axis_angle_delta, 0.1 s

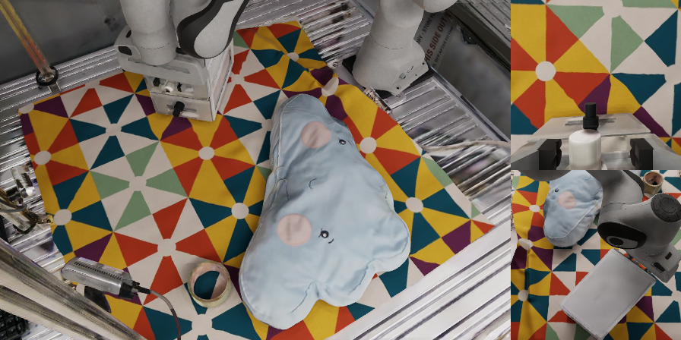R 575 -121 162, -2 -3 -100, 73 -69 1, 52. Camera 706 544 869, -25 -44 -87, -88 48 1

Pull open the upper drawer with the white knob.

position: 0.1 0.9 0.8; rotation: 0.80 -0.42 0.43 2.4; gripper: 5.2
